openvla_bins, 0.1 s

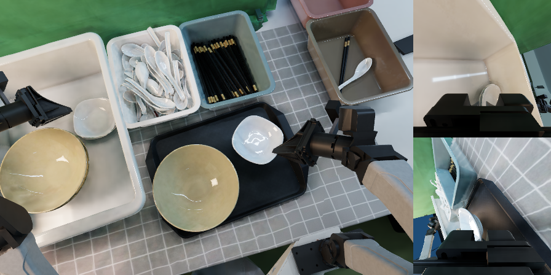R 184 38 691, -64 -15 76, 59 55 60, 2. L -406 -74 767, 59 -46 67, 67 -19 -72, 17. Camera 766, -1 -30 -95

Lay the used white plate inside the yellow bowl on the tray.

128 127 126 128 128 128 0 127 129 129 127 128 128 60
